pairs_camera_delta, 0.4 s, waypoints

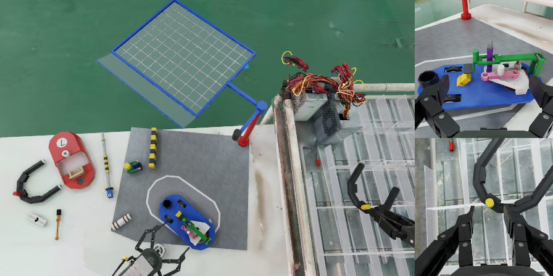R 460 201 667, -10 -19 98, 99 10 12, 38. L -89 299 784, 68 -52 52, 70 68 -22, 100. Camera 918, 4 -34 -94

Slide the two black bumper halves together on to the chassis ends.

R: position x=+1 y=+1 z=+9 rotation rx=+0.0 ry=+0.4 rz=+0.9 grip=-1 | L: position x=+0 y=+0 z=+0 rotation rx=+0.1 ry=+0.0 rz=+0.0 grip=+1
